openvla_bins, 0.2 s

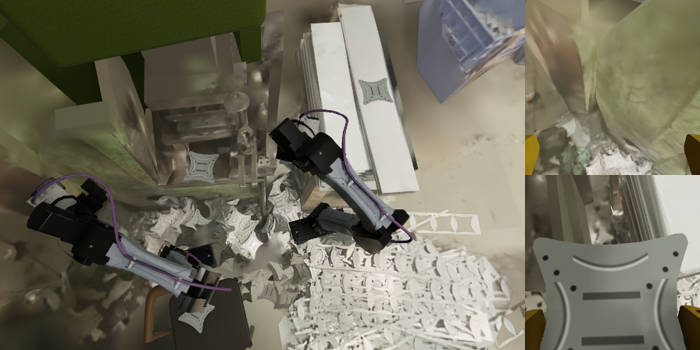R 114 -74 847, 8 -19 98, 99 16 -5, 83. L -507 60 751, -63 -40 66, 69 -69 23, 93. Camera 1748, 0 -31 -95

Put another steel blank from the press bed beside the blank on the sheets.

159 104 140 136 155 168 198 128 128 128 128 128 128 255
